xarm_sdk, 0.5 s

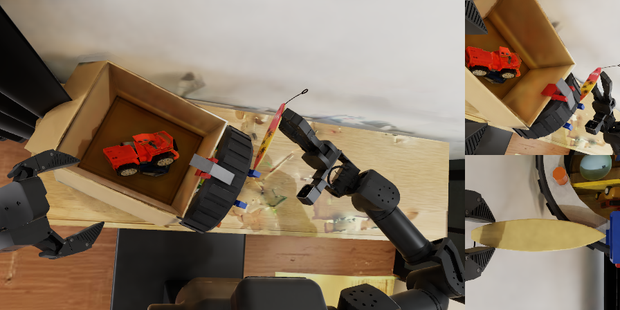R 461 -104 272, 58 81 9, -3 -9 100, 34. L 249 302 394, 28 -57 -77, -90 -44 0, 108. Camera 277 230 1019, 9 -27 -96, 8 -96 28
right.set_servo_cartesian([461.3, -104.4, 272.0, 84.7, -1.6, 144.4])
right.set_gripper_position(270)
left.set_servo_cartesian([249.0, 301.6, 393.6, 179.7, -39.7, -63.7])
left.set_gripper_position(850)

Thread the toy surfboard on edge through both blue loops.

right.set_servo_cartesian([455.9, -100.1, 274.1, 84.3, -1.6, 144.5])
right.set_gripper_position(0)
left.set_servo_cartesian([249.1, 301.7, 393.7, 179.7, -39.7, -63.7])
left.set_gripper_position(848)
